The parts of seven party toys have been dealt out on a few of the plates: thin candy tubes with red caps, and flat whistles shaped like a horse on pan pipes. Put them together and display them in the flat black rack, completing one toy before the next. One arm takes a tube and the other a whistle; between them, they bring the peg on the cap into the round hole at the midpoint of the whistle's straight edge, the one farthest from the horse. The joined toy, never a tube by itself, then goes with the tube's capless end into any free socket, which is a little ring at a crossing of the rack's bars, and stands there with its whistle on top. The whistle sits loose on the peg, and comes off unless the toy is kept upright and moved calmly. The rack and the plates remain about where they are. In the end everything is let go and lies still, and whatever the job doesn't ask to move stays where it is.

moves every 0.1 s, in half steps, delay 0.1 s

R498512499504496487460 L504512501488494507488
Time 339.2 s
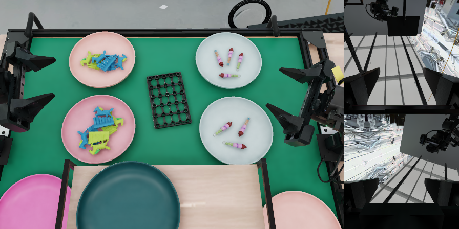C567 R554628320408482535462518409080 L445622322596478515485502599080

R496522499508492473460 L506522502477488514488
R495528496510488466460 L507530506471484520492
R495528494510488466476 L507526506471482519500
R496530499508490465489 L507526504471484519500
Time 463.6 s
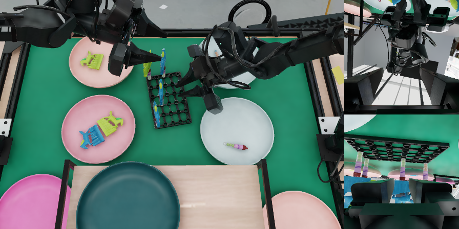C567 R507671338418553479529507404024 L498629346595526482514519597067

R515502511516488490500 L479518513470482518500
R515502511517488491500 L479518513470482516500
R515500513517486491500 L479518513470482516500
R513500512516486490500 L478518510470482516500
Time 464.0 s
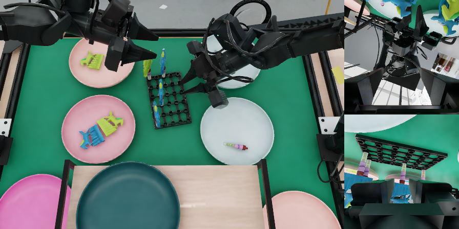C567 R510671340424561477539515409024 L494632348593534487498540592067

R514500510516486490500 L478518512470480516500
R514500510517488491500 L479516513473480515500
R515500513517488491500 L479518513473480515500
R515502513517488491500 L479520513472480517500
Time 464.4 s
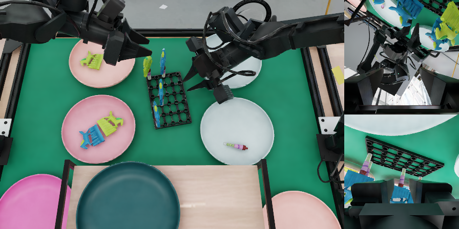C567 R513671342430568478548522415024 L489636350590542493481555581067

R515502513516488490500 L478516510472480517500
R515500511516486490500 L479514513473480515500
R515500513516486490500 L479516513473478513500
R515502513517486491500 L479518513473478513500
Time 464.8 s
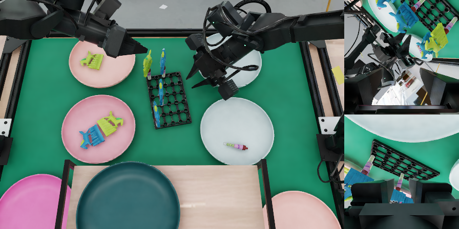C567 R516671345437575479558527423024 L485639352586551497463566565067

R513502512517488491500 L478518510473478515500
R515502513516488490500 L478516512474478515500
R515502511516488490500 L479514515475476513500
R515502511516486490500 L479518513475476513500
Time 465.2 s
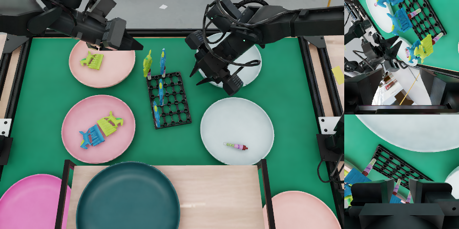C567 R519671347444581482567531432024 L481643354581559500447572546067

R513500512517486491500 L478518510477476514500
R515500513517486491500 L478516510477476514500
R515502511516488490500 L479516513477476514500
R515502511516488490500 L479516513477474514500
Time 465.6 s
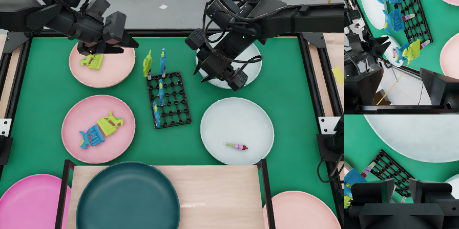C567 R522671349451586486575533443024 L476646356574567503434571524067

R515500513516488490500 L478518512477474514500
R514502515516486490500 L478518512478474512500
R513502512517486491500 L479518513479474513500
R515502513517486491500 L479518513479474513500
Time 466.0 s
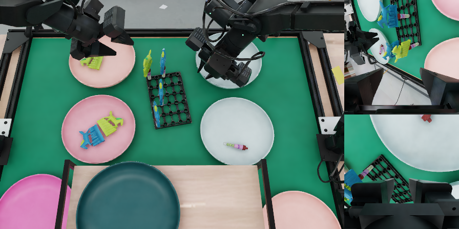C567 R525672352458590491582534455024 L472650359567574505425567500067

R515502513517488491500 L478518512479474515500
R513500512516488490500 L478516512481472513500
R515502513516486490500 L480516511481472513500
R513500512516486490500 L479516513481472513500
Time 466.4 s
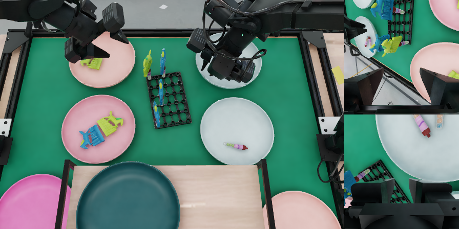C567 R528672354465594498588532466024 L467653361557582507421557477067

R515502513516486490500 L478518510481472513500
R515502513517488491500 L478518512483472514500
R515502513517488491500 L478518512483472514500
R513502512517486491500 L478518512485472514500
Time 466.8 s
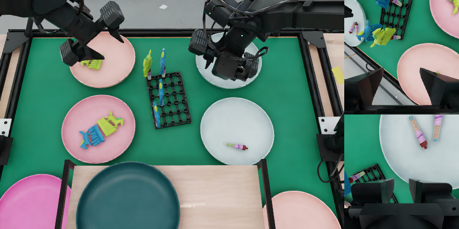C567 R531672357471596505593529478024 L463656363548587506423546456067

R513502512516486490500 L478518510485472514500
R513502512516486490500 L480516511486472512500
R515502513516488490500 L480518511486472512500
R515504513516486490500 L478520512487470515500
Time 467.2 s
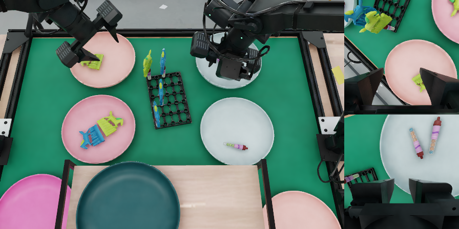C567 R534672360477596513596525490024 L459660365538592506429533437067

R513504512516486490500 L478518512487470515500
R512502514517486491500 L480518511488472513500
R514502515517488491500 L480518511490472514500
R515504513516488490500 L480518511492472514500
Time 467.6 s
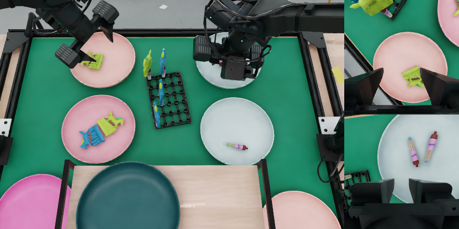C567 R536672362481596522598519502024 L455664367528596505441521422067

R511504512515488492500 L481516509492474514500
R508504509510492495500 L488512505493482508500
R508502509510492495500 L490510505494484507500
R508502509511492493500 L488512507495482509500
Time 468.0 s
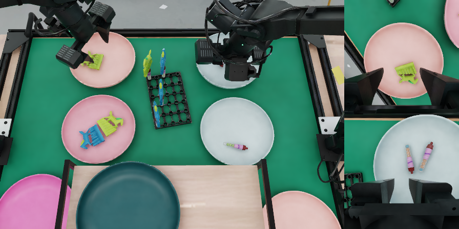C567 R538673364483595527598514510024 L452666368520598503451513414067

R508506509511492493500 L486514506495482511500
R505504506506496495500 L493508504498488506500
R503502505505496497500 L494506505498490506500
R504504507507494496500 L493510504496488507500
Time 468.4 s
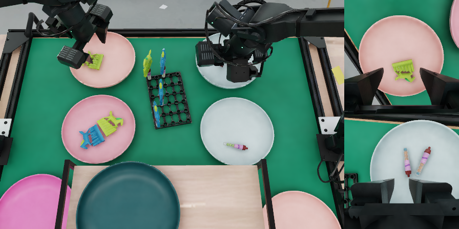C567 R539673366485594532598510515024 L450668369514599503459509409067

R507504506507494496500 L493510504496488507500
R505504506507494496500 L493510504496488505500
R503504503505496497500 L494506505499492504500
R503504503505496497500 L495506503499492504500
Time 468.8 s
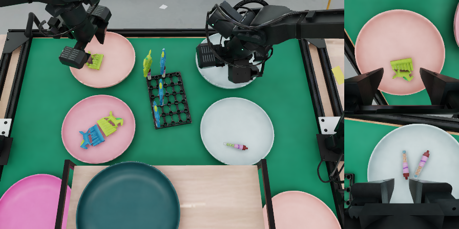C567 R540674367486592536598507520024 L448670369510600501467505406067

R503502505505496497500 L495506503498492506500
R503504505505496497500 L495506503498490506500
R501504504505496497500 L495508503498490506500
R503504505505496497500 L495506503499492504500
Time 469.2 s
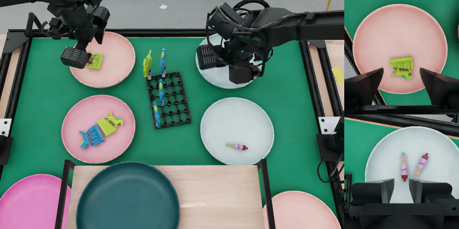C567 R540675368487591538597505523024 L447671370506600501472502404067

R501504504506496495500 L495506503499492504500
R501504502 L498506501499494504500
R501502502503496497500 L498506501499492504500
R501504504505496497500 L498508501499492504500
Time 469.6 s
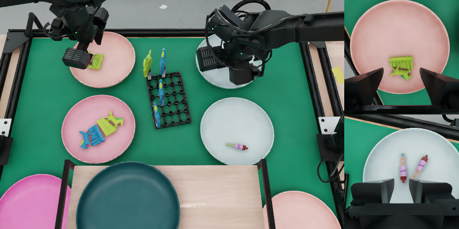C567 R541675368488591540597502526024 L447672370504600501476501403067

R501506504505496497500 L496508501498492506500
R501506504505496497500 L497508503498492506500
R499504502 L499506502499494504500
hold
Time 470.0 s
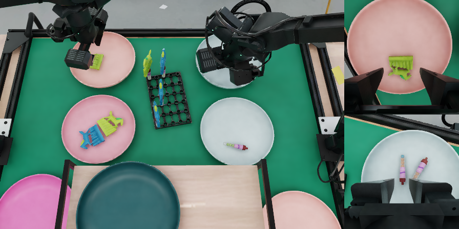C567 R541676369488590543596499529024 L446674371500600500482500402067

hold
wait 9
R499506504 L500508500
R498512506 L498514499
R498512508 L498516499
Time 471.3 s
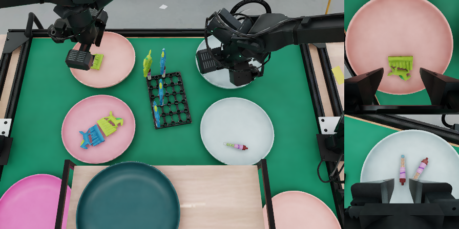C567 R541677369488590543596499528024 L446675370500600499482499402067

R498512506 L500514500
R500510506 L500512500
R498508508 L500512500
R496508505 L500510500
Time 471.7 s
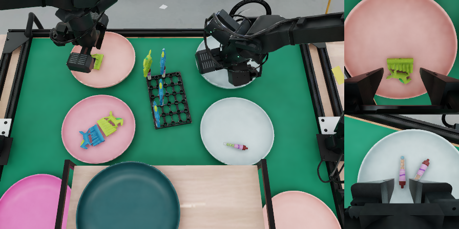C567 R540680371488590543596499528024 L446678370500600499482499402067

R496508505 L499510502
R498508506 L498510499
R498506506 L500510500
R498506506 L500508500
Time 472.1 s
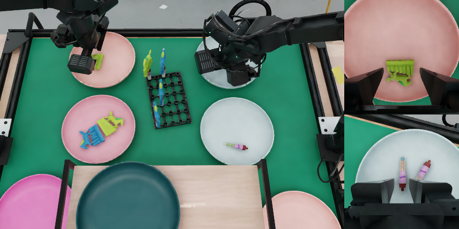C567 R540681372488590543596499528024 L446680370500600499482499402067

R499508504 L500508500
R499506502 L500506500
R499504502 L500506500
R499506504 L498508499
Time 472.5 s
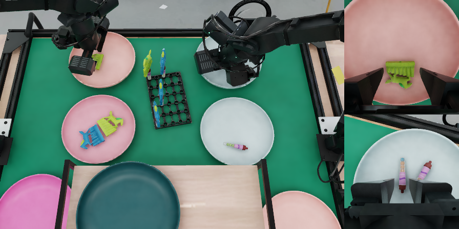C567 R540682372488590543596499528024 L446681370500600499482499402067

R497508503 L500510500
R497508503 L500510500
R498508506 L500510500
R498504506 L499506502
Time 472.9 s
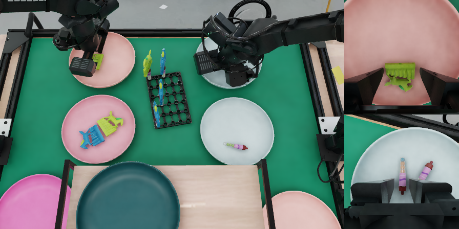C567 R540684373488590543596499528024 L446683370500600499482499402067

hold
hold
hold
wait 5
R501500498500500500476 L501500498500500500460
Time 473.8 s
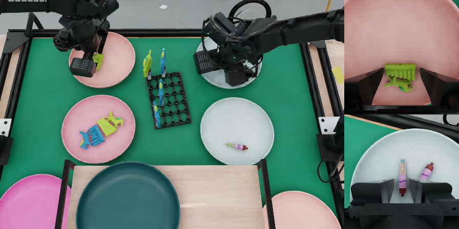C567 R539684373488590543596499528024 L446684370500600499482499402067

R500500500502500501476 L501500498500500500460
R500500500500500500488 L501500498500500500460
R502502501500500500491 L500500500500500500460
R500500500500500500491 L498500499500500500460
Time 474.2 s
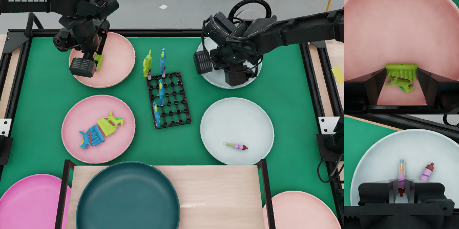C567 R539684373488589543596499528010 L446684370500600499482499402054

R501500498500500500491 L498500499500500500460
hold
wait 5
R500492500498502501491 L502488501506506500490
R499480498495504503491 L502478499513512500490
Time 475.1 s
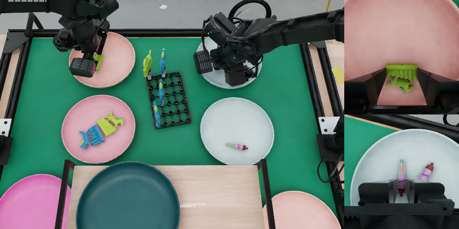C567 R540684373488590543596499528010 L446683370500600500482500402054

R498474499494506505491 L504470499515516498490
R498474499496506505491 L502472501513514498490
R497480497491512510491 L506478500518518497490
R492480493486516512491 L511482499524524497490
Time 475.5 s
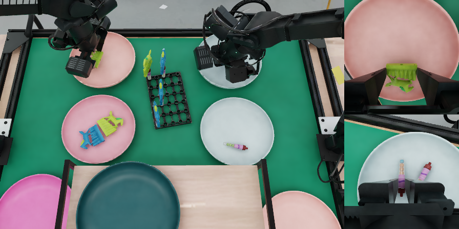C567 R539680373487591540597503523010 L446678370502599511471511405054

R488480492483520516491 L513482498528528496490
R486480492483520516491 L515482498528528496490
R485484489483520516491 L515482498528528496490
R485486489483520516491 L515482498528528496490
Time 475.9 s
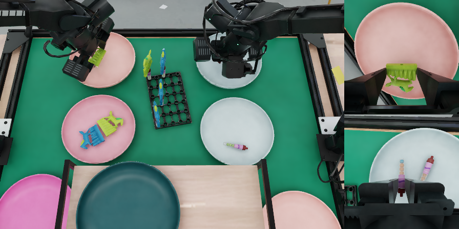C567 R537676370482594531598516508010 L449675370509595529453530417054

R485486489483518516491 L515484498529528494490
R485486489481518515491 L518484497529528494490
R484486491481520515491 L518482497528528496490
R482486490483520516491 L518482497528528496490
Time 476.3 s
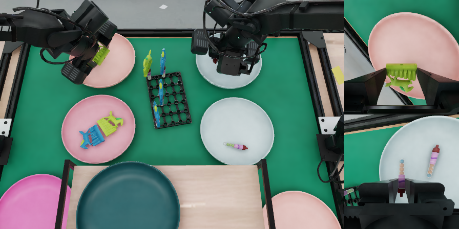C567 R533674368476595522596526492010 L453672369520588544440546435054

R483488488483520514491 L518484495528528496490
R485488489483520514491 L518484495528528496490
R483488488483518516491 L518484497528528496490
R483488488483518516491 L518484495528528496490
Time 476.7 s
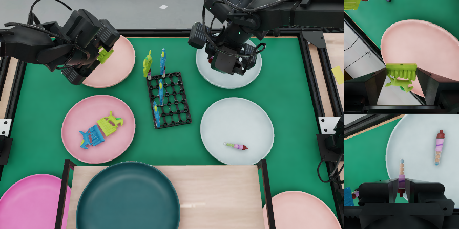C567 R530672365470594515591533475010 L456669368533577554431559459054

R483486488483520516492 L518482497528528496490
R483486488483520516492 L518482497528526496490
R483488488483520516491 L518484495528526496490
R483490488483518516492 L521484494529528494490
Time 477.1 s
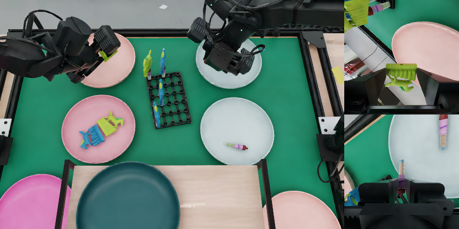C567 R527670363462592508582538459010 L460666368546565561427567484054

R483488488483518516491 L519484493528528496490
R483488488483518516491 L519482493528528496490
R483488488483520516492 L518482495528528496490
R483488488483520516492 L518484495528528496490
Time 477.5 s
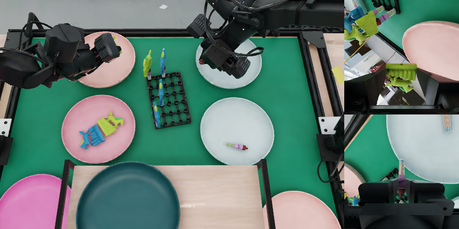C567 R523668360453588504572541443010 L464663366561551561429569512054

R483490488481520515491 L519484493530528497490
R483490488481520515492 L519484493528528496490
R483488487483518516492 L519484493528528496490
R483486487483518516492 L517486493528528496490
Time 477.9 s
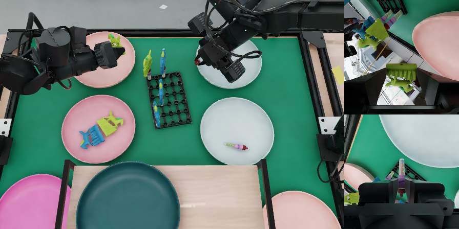C567 R519666358444583501558540429010 L468660365574537556437567539054

R483488488483518516491 L517484493530528497490
R483488488483520516491 L519484493528528496490
R484488491483520516492 L519484493528528496490
R482486490483518516491 L517486493528528496490
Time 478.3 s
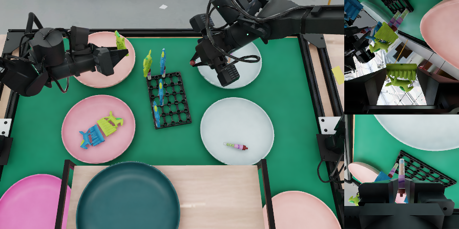C567 R516663355436577500543536417010 L471657364585524546449559563054

R483488488481518513492 L517484493530528497490
R483486488481518513492 L517484493528528496490
R485486489483520516492 L519484493528528496490
R484486491483520516491 L517484493528528496490
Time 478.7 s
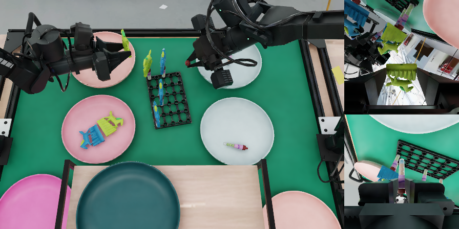C567 R512661353428570500528529409010 L475654362594514532466546582054

R485486489483520516491 L517484493530528497490
R484486491483520516492 L515484492528528496490
R484484491483518516491 L515484492528528496490
R486484492481518515492 L515482492528528496490
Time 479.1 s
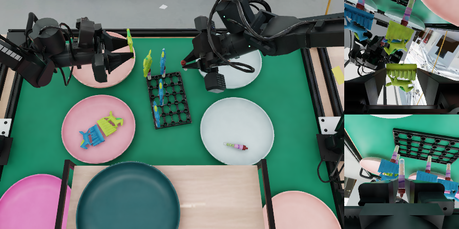C567 R509658351422562503512520403010 L478651361599506514485530594054

R488482492483520516491 L515480492530528497490
R488482492483520516492 L512482493530528497490
R489480495483520516491 L510482495528528496490
R491478495481520515492 L509480497528528496490
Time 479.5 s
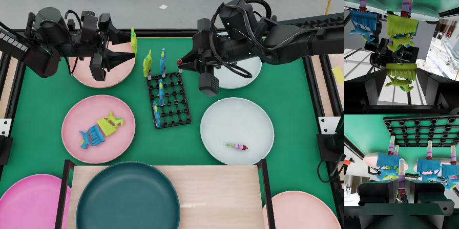C567 R506655348416554507498508400010 L481647359600502495505510599054

R494482498486514511492 L505484497521520498490
R498488499491508508491 L502490499513514498490
R498494499 L500496500506506500490
hold
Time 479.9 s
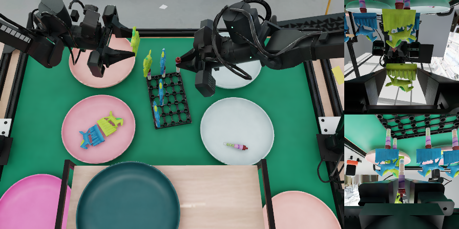C567 R505652348414550509490501401010 L482645359599501484516500599054

hold
hold
hold
L535484496
L610456475499500498490
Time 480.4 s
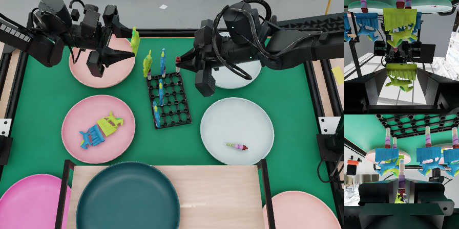C567 R505652348414549509489501401010 L483644359599502484516499599054

L663430445
L640438438
L564472467
L513496498
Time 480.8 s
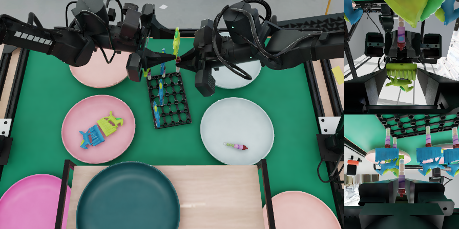C567 R505652348414549510489501401010 L509634349599501484516499599054

L499502504
hold
hold
hold
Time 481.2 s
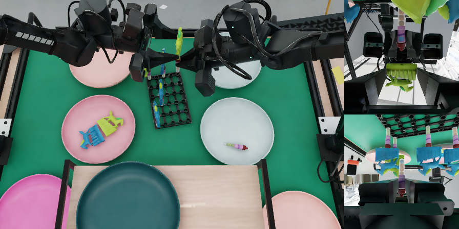C567 R505652348414549510489501401010 L508634350599501484516500599054

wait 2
R502492501
R501484502
R502480501
R502480501
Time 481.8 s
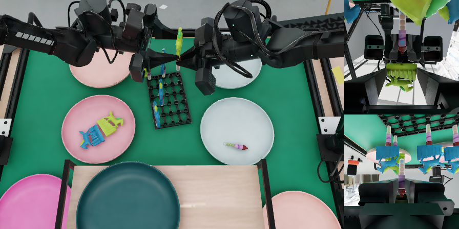C567 R505650349414549510489501401010 L508634350599501484516500599054

R502478501501500498492
R502478501
R502484501
R501488502
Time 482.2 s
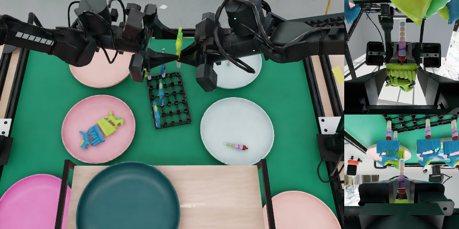C567 R506646349414550510489501401010 L508634350599501484516500599054

R502494499
R504496495
R502498494
R498496493
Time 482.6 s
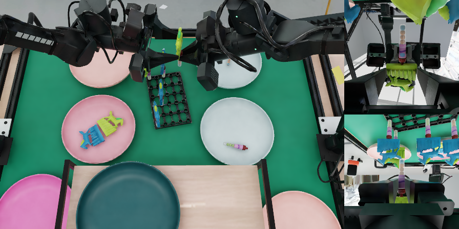C567 R506646348414551510489501401010 L508634350599501484516500599054

R495496496
R494496500
R495496503
R496498505
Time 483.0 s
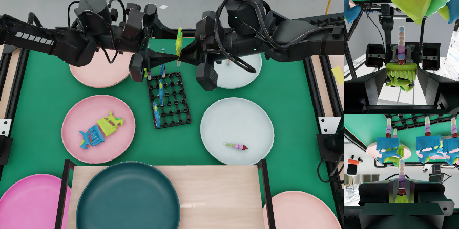C567 R505645348414550510489501401010 L508634350599501484516500599054

R501498504
R503498503
R506498500
R505496497
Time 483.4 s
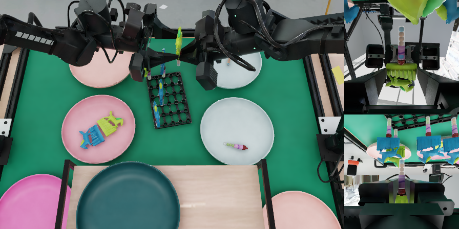C567 R506645349414550510489501401010 L508634350599501484516500599054

R501494496
R499494498
R498494499
R498494501
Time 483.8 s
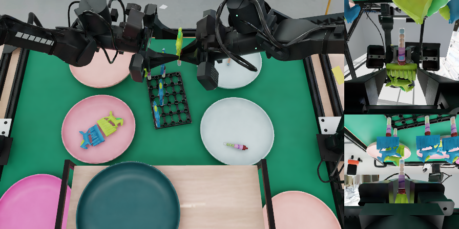C567 R506644348414551510489501401010 L508634349599501484516500599054

R498496501
R498496499
hold
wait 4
L500498500500500500515
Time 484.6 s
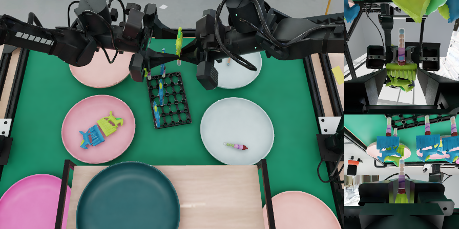C567 R506644348414551510489501401010 L508634350599501484516499599054

L499500502500500500515
L499500502500500500513
hold
hold
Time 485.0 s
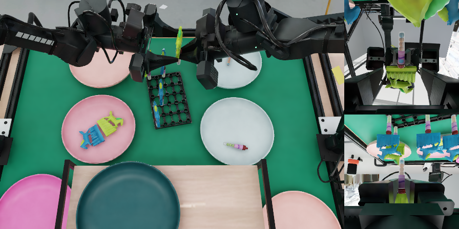C567 R506643348414550510489501401010 L508634350599502484516500599067

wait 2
L491494502
L480488502
L476486503
L476486503
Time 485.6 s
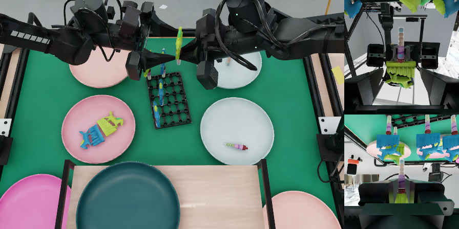C567 R506643348414550510489501401010 L505632350599501484516499599067

L475486505
L476486503
L485492502
L496498499
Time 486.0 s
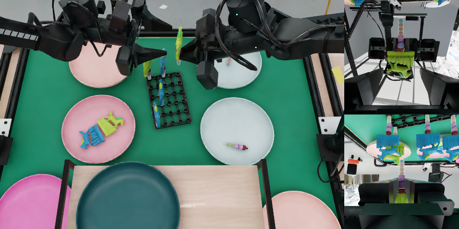C567 R506643348414550510489501401010 L501629351599501484516499599067

hold
hold
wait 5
L485502502
L456502508
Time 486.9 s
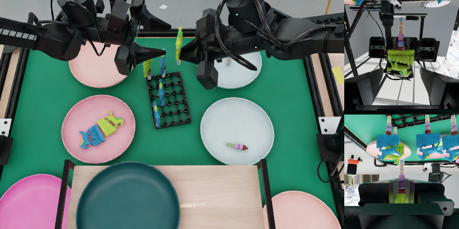C567 R506644348414550510489501401010 L501629351599501484516499599067

L448502507
L470500503
L492500500
hold
